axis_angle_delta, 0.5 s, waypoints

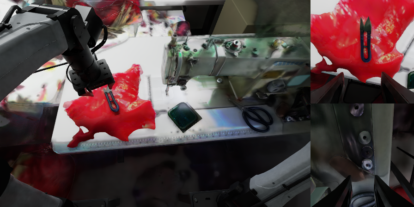R 281 -576 50, 1 -3 -100, -100 8 -1, 34. L 344 144 146, 11 -2 -99, 37 -93 6, 58. Camera 52 1 564, 48 -6 -87, -6 -100 3

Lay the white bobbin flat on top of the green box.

right position: -0.4 0.2 -0.4; rotation: 0.79 0.48 -0.38 2.8; gripper: 3.4
left position: 0.0 0.0 0.0; rotation: 0.08 -1.00 0.06 0.1; gripper: 5.8
